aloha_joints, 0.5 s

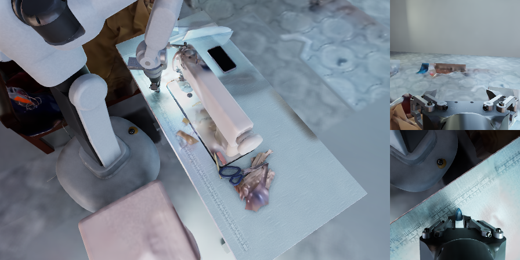R joints -144 -71 37 123 38 -20 16, 251 -189 12, 13 18 -98, 80 56 21, 15. L joints 86 -78 -33 -116 -11 27 4, 536 218 202, 95 -14 -29, -15 -99 -1, 102. Camera -165 -776 945, 35 31 -89, 65 -76 -1
[1.495, -1.356, -0.584, -2.032, -0.188, 0.464, 0.070, 1.00, -2.521, -1.238, 0.642, 2.138, 0.655, -0.352, 0.274, 0.15]

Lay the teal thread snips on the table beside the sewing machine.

[1.495, -1.356, -0.584, -2.032, -0.188, 0.464, 0.070, 1.00, -2.438, -1.231, 0.650, 2.235, 0.673, -0.392, 0.287, 0.00]
